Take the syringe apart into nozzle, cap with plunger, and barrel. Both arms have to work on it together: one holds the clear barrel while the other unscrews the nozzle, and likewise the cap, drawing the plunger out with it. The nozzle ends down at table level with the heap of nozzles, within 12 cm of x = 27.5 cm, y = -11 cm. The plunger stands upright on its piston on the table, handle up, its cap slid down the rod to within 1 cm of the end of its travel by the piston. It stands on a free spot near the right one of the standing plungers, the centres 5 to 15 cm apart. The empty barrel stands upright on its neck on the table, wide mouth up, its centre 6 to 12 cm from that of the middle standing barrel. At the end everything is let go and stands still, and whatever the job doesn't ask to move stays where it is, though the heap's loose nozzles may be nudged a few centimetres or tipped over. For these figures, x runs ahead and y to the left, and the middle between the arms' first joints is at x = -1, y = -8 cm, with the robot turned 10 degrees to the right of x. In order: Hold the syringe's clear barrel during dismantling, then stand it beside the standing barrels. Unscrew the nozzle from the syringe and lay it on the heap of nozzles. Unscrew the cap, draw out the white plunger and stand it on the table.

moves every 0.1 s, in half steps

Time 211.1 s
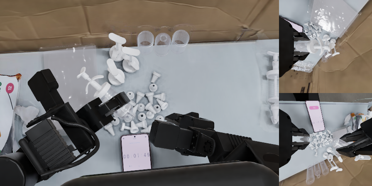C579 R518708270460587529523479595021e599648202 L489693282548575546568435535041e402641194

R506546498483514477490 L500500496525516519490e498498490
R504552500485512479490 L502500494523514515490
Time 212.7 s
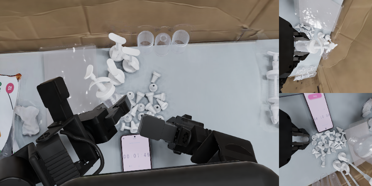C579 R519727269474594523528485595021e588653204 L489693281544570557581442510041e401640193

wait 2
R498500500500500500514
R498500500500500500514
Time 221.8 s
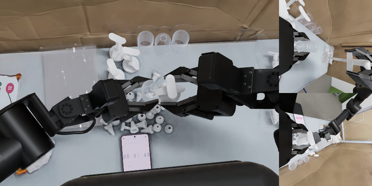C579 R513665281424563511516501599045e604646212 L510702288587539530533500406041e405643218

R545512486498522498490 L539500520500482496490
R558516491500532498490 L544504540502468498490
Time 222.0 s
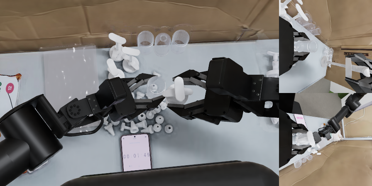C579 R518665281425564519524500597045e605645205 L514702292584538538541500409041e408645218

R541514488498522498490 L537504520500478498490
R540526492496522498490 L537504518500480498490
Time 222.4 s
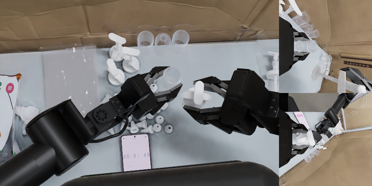C579 R527670280430564531540500592045e603642190 L522702297577537553557500418041e417651217

R542542496496522498490 L535502522500480498490
R550550506500528498490 L535508534500472500490
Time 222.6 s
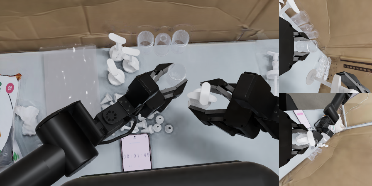C579 R531673280432564537547500588045e601641185 L525703301572537559564501423041e422653216

R548550500496524498490 L541504524500478498490e563524487
R548550498496524498490 L539506526500478498490e565522489
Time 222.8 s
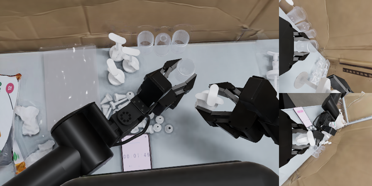C579 R535677281436564542554500584045e598639179 L529703303567536565570501428041e429655215

R554554504498528496490 L539510532500470498490
R548550498496524498490 L539506526500476498490
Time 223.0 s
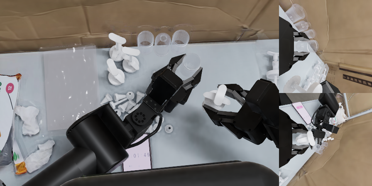C579 R540682281440565547562500578045e595638175 L533703307560535572577501436041e436657215

R546548500496524498490 L539520526500480498490
R550550502498526498490 L535534532500478500490
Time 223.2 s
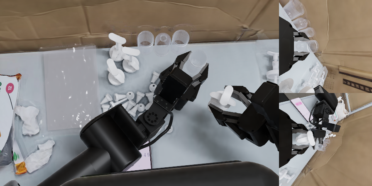C579 R544686282445565552568499573045e592638172 L537706309555535576581501442041e443658215

R546548500498524498490 L535534526500480500490
R528530497496514498490e504490490 L519516517500488500490e531496527
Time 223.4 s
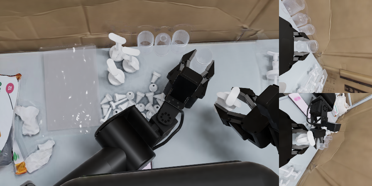C579 R548690282449566556574500568045e590637169 L540708311550535580585500447041e449658217

R522522497498510498490e514490497 L506522510e509494530
R526524499500510498490 L502528510
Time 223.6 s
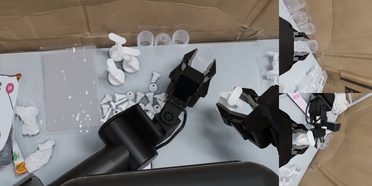C579 R550691282451565558576499565045e591636169 L541710313549534580585500448041e450657220

R526528497498512498490 L500534506
R522522497498510498490 L504524504
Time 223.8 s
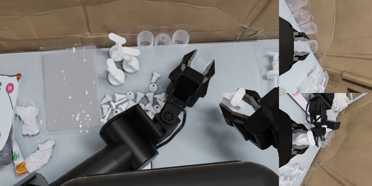C579 R551693282453566559578499563045e590636168 L541713313549535580585500448041e452657221

R516518499498508498490e512494501 L502520504
R516516499498508498490e520492503 L500516504e503494524
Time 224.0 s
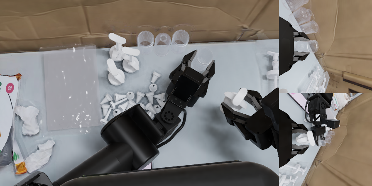C579 R553694283455566561580499560045e590636168 L541715313549535580585500448041e453657221

R514516497498504498490 L500516504e499494526
R514516497498504500490 L498514506
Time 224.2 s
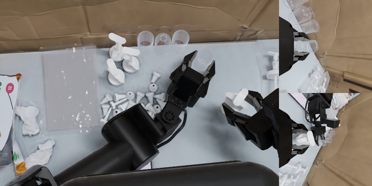C579 R554695283456566561581499559045e592635168 L542716313549535580585500448041e453656224

R516516497498506498490 L496516506
R514514499498506498490 L500514504
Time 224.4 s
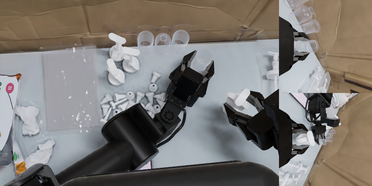C579 R555696283457566562582499558045e592635168 L541717314549534580585500448041e454656225

R508508496e512494503 L500508502
R506506498e516494503 L498504500
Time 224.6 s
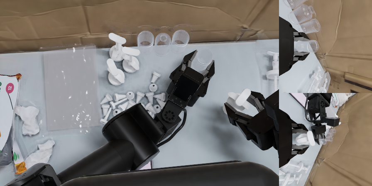C579 R555697283458566562582500557045e592635168 L542718314549534580585500448041e455656225

R504506496 L496504500
R502504496 L496504500
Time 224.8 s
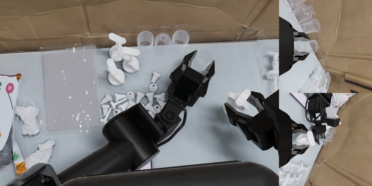C579 R555697283458566562582499557045e593635168 L542718314549534580585500448041e455656225

R504504498 L496504500
R502504498 L496504500
R502504498 L496504500
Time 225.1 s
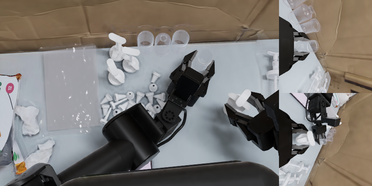C579 R555697282458567562582499557045e593635168 L542718314549534580585500448041e455656225

L496504500
L496504500
L496504500
L498504500
L498504500
L498504500500500500514
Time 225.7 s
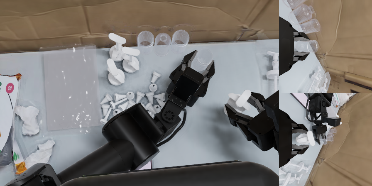C579 R556697282458567562582499557045e593635168 L542718314549534580585500448041e455656225

L498504500500500500512
L498504500500500500510
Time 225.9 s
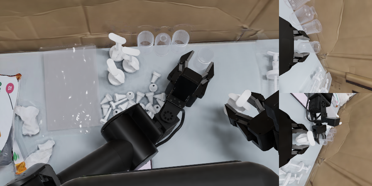C579 R556697282458567562582499557045e593635168 L541719314549535580585501448050e455656225

L504494500
L506494500
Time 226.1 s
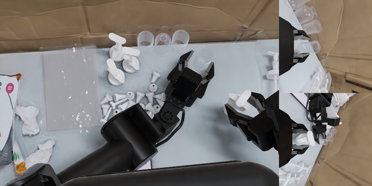C579 R556697282458567562582499557045e593635168 L541719314549535580585501448052e455656225

L504494500
L504496500
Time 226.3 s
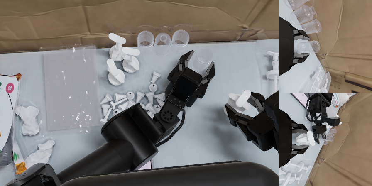C579 R556697282458567562582499557045e593635168 L541718314549534580585501448052e455656225

L489484477
L474470455
